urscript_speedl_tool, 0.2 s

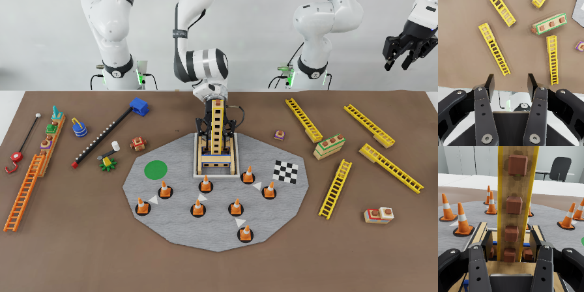R 16 828 609, 1 15 -99, -100 -7 -2, 54. L 530 574 717, 0 100 0, -99 0 -10, 50. Camera 890, 3 81 59, 100 -3 0

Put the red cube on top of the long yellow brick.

speedl(in_tool([0.000, 0.000, 0.000, 0.00, 0.00, 0.00]), a=5) # right
rq_move(97) # right
speedl(in_tool([0.000, 0.000, 0.000, 0.00, 0.00, 0.00]), a=5) # left
rq_move(110) # left
